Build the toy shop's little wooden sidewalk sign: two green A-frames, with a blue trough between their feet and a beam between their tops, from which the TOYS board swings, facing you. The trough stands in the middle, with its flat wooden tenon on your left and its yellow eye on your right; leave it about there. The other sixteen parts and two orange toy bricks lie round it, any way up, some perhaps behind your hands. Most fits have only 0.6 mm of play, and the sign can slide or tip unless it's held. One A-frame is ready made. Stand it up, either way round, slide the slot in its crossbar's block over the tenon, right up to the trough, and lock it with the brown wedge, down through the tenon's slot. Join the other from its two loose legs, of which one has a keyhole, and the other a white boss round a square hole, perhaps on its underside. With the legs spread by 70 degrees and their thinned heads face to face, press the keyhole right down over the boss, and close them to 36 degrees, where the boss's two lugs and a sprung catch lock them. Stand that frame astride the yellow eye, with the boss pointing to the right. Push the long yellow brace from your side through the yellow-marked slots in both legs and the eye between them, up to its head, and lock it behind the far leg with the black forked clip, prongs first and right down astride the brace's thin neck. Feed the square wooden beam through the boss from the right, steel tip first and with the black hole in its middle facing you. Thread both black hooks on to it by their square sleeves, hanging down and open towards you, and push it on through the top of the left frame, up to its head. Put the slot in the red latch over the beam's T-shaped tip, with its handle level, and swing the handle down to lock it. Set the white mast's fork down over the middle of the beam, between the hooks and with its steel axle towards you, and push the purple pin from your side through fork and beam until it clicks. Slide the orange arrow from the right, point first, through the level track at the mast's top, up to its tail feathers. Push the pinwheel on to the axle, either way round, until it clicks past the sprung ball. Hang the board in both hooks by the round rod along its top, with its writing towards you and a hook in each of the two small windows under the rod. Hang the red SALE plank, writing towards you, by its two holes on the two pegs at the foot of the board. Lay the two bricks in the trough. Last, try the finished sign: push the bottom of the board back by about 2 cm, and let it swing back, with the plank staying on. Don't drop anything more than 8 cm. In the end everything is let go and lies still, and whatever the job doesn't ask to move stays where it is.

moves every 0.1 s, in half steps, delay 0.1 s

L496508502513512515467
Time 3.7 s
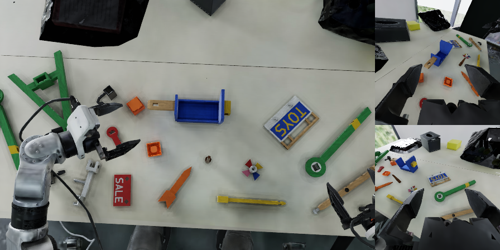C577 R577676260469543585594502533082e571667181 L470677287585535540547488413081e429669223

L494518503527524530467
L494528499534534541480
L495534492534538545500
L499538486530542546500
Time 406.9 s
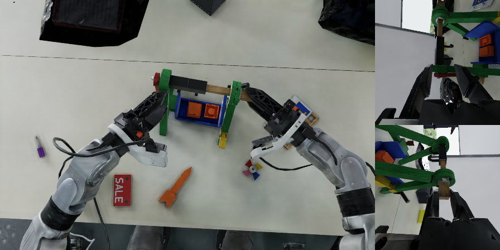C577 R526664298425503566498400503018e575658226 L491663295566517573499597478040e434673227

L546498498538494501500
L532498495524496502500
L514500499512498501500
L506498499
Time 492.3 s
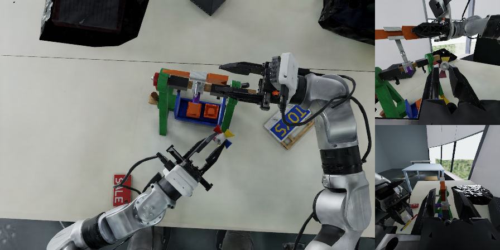C577 R512640296401502514514499599031e563648243 L514659275572485568570518431015e442680225

L489464471559514529490
L492470477557512533490
L495478484555510537490
L495484490554508541490
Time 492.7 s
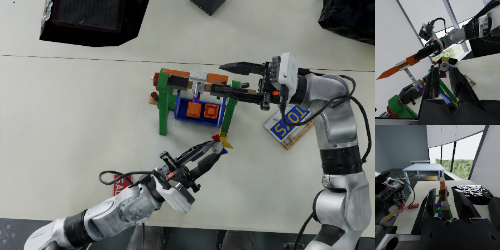C577 R512640296401502514514499599031e563648243 L513652270581476553557553437015e434674226

L492492499550504544490
L489496509548500546490
L487500515546496548490
L486502521546494548490
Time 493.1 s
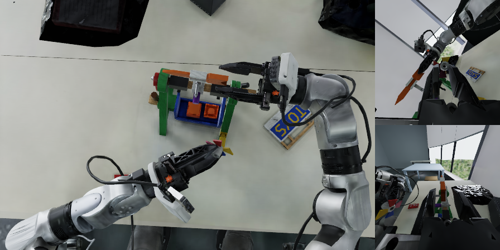C577 R512640296401502514514499599031e563648243 L513649268589484542536582456015e430665230

L480506528545490550490
L479506534545488550490
L473510540543484552490
L470512547541482553490
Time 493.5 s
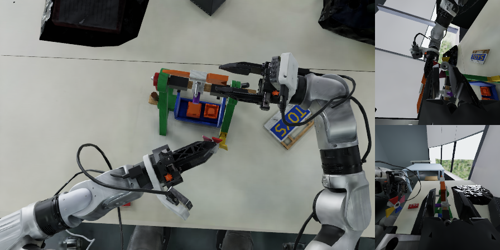C577 R512640296401502514514499599031e563648243 L511649270591499542509598482015e427657232

L463516553537476555490
L459518556535474555490
L457516562528474548490
L461512564524478540490
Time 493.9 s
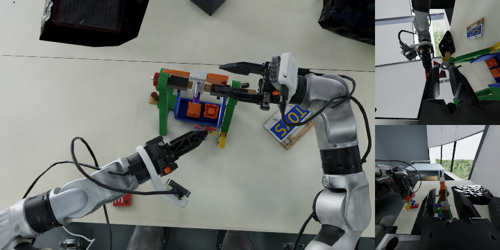C577 R512640296401502514514499599031e563648243 L507651276584517551478597504015e426650234

L472506569514484523490e512504517
L480504572507488511490e516512521
L487500557502492502490
L486494543504492502490
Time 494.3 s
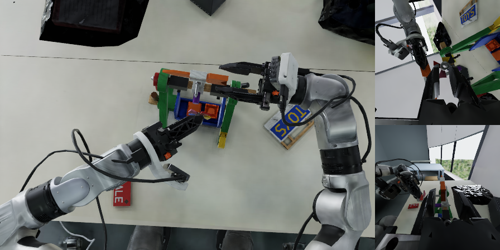C577 R512640296401502514514499599031e563648243 L505653284579524556465593510015e428650236

L486498527502492500490
L488494519502494500490
L487492517502494500490
L487492515502494500490
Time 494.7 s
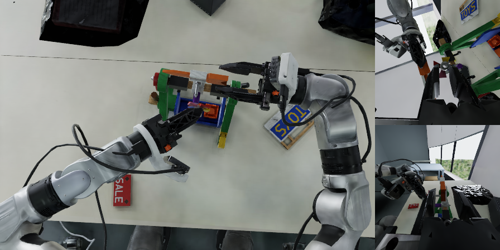C577 R512640296401502514514499599031e563648243 L505653287579524557464593510015e429650238

L487492515502494498490
L487492515502494498490
L489492513502494498490
L493494509
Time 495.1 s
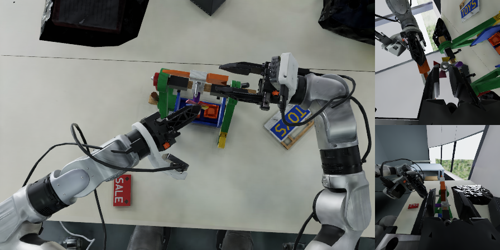C577 R512640296401502514514499599031e563648243 L504653288578524558464593510015e429650238

L496498504
hold
hold
hold
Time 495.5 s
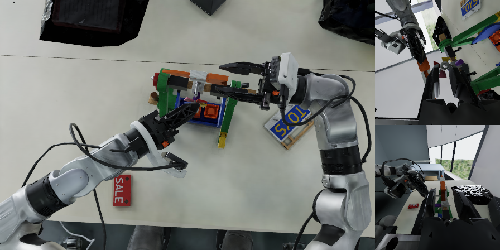C577 R512640296401502514514499599031e563648243 L503652289577523559464593510015e428650238

hold
R486500501504502500500
R472500502506502499500
R466500503506500499500
R470502505
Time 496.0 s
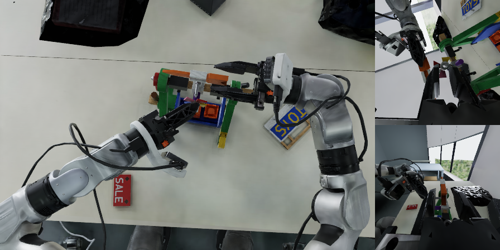C577 R509640296401501515515496599031e562648244 L503652289577523559464593510015e428650238

R476504506
R484504503
R488504503
R488502503
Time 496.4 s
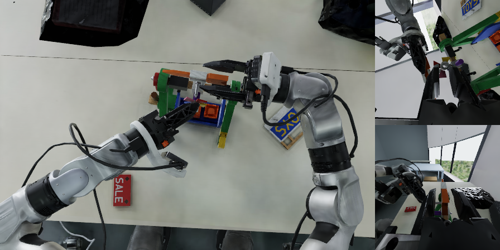C577 R505640296401501515515496599031e560649245 L503652289577523559464593510015e428650238

R482502504
R482502504
R484504503
R492504505
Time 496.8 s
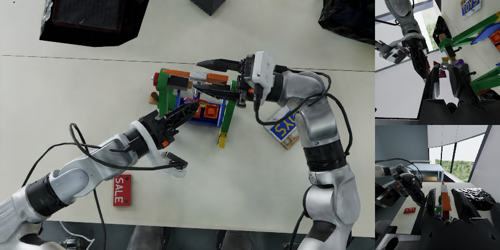C577 R502640297401501515515495599031e559649246 L503652289577523559464593510015e428650238

R496504502
hold
hold
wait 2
R500502502500502500468
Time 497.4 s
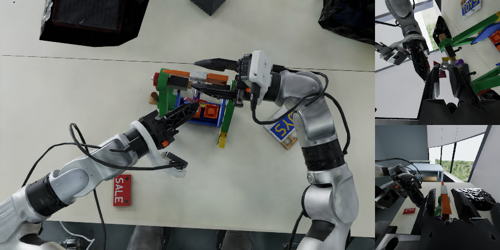C577 R501640297401501515515495599031e558649246 L503652289577523559464593510015e428650238

R500502502500502500468
R500502500500500500482
R500502498500500500489
R502502500500500500489
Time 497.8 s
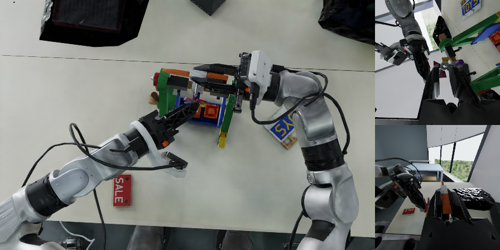C577 R501640297401501516516495599011e558649246 L503652289577523559464593510015e428650238

R500502500500500500489
R500500500
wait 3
L498500502504502500490
L496500504508504501490
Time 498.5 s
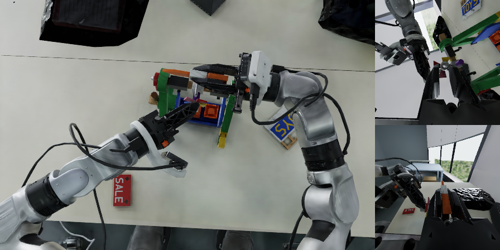C577 R501640297401501516515495599011e559649246 L503652289577523559465593510015e428650238

L496500504508504501490
hold
hold
hold
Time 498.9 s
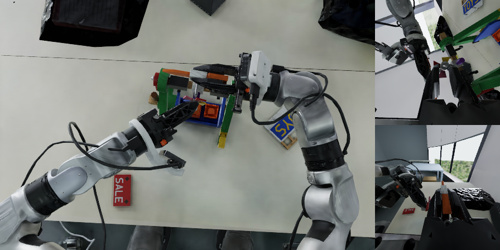C577 R501640297401501516515495599011e559649246 L503652289578521559465593514015e428650237

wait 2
L500502502500498500490
L500502504500496500490
L501502506
L502502504
L505500506
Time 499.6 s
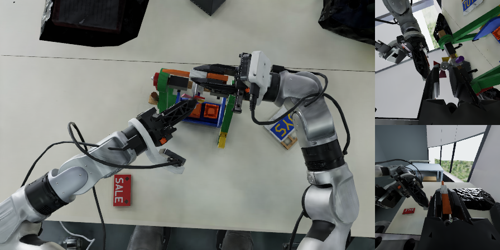C577 R501640297401501516515495599011e559649246 L503653290577521561464592513015e428650237

L505498512
L505496510
L503496512
L501496514500498500490
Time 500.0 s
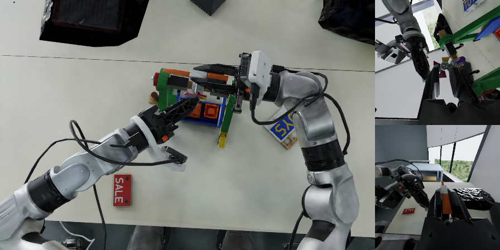C577 R501640297401501516516495599011e559649246 L503652291577521560465593514015e429651238

L501496516
L501498516
L502498518
L501498516
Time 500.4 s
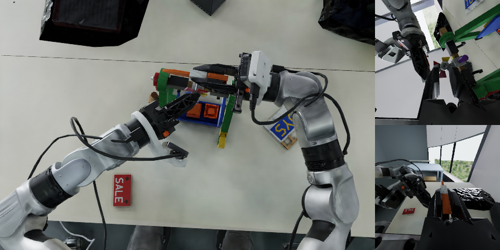C577 R501640297401501516516495599011e559649246 L504652294577520560465593513015e430651240

L499498516
L499498516
L499498514
L499498516502496500490
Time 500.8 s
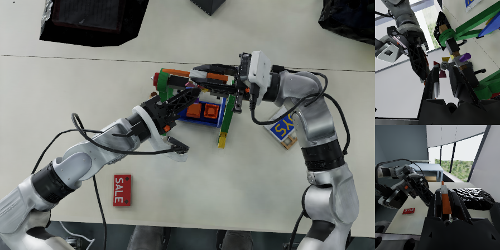C577 R501640297401501516516495599011e559649246 L504652296577521560465593513015e431651241

L497496516
L497496514
L497496508
L497498508
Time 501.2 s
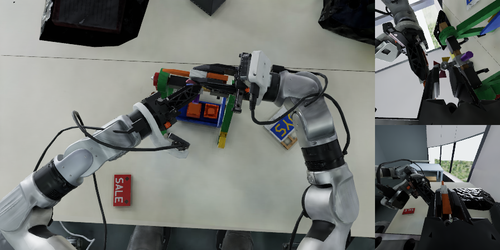C577 R501640297401501516516495599011e559649246 L504652297577520560465593514015e432651242

L497496508
L497496508
L497498508
L497498506
L497498506
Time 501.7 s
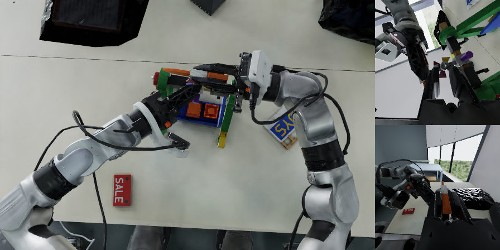C577 R501640297401501516516495599011e559649246 L504652297577520560465593514015e432651242

L497498506
L498498504
L498498502500498500490
L500498500
L500500500
L500500500500500500516
L498498500500500500516
L500500500500500500513
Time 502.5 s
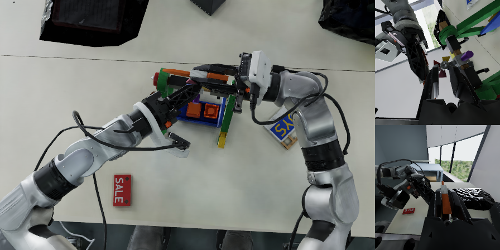C577 R501640297401501516516495599011e559649246 L504652298577520561465592514022e432651242

L502498496
L504498496
L502498496
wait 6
L485496487
L470492475
